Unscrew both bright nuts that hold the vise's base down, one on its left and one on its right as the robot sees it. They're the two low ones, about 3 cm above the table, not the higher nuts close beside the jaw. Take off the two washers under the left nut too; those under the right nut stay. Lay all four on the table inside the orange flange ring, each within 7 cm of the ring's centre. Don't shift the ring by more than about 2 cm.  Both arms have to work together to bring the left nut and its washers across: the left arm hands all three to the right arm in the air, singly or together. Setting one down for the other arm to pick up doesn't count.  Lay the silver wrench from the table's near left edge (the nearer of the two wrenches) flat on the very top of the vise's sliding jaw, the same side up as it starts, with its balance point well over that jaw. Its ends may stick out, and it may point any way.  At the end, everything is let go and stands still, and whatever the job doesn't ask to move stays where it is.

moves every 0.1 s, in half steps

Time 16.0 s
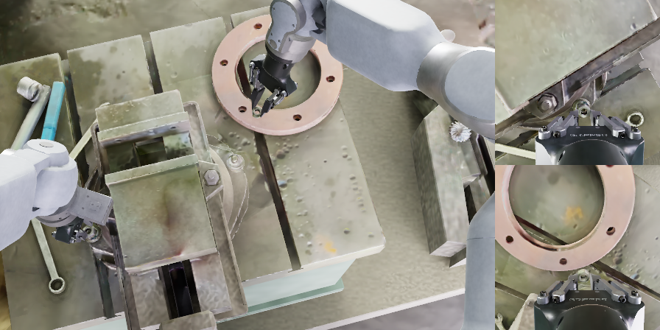C571 R503782377477595480569502427019e575672329 L426787320499600500469500405019e409636272

R523504552497534503490
R523504552499534502490
R523502554499534502490
R521502551499532504490
R523502552499532504490
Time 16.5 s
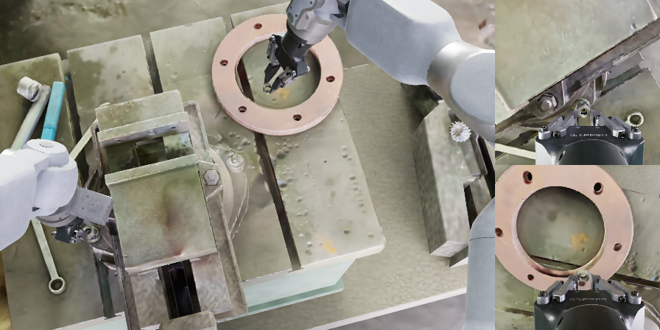C571 R509783390470595487544502410019e577676329 L426787320499600500469500405019e409636272

R525504552497534503490
R523504554497534503490
R523504554499532504490
R521502551499532504490e491510501
R521504551499534504490e487510502
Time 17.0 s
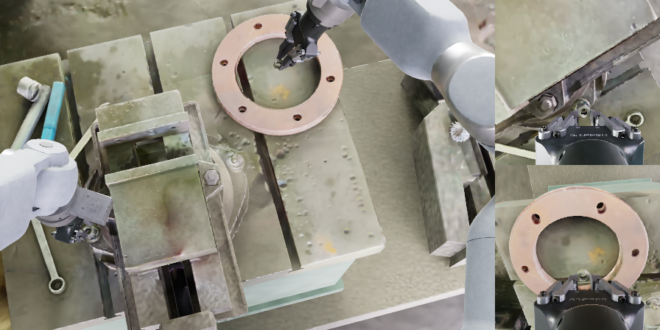C571 R515783404464593495515501401019e577681329 L426787320499600500469500405019e409636272

R525510552500532500490
R519526540498524499490
R512542529497518501490
R504550514499510502490
R501552504
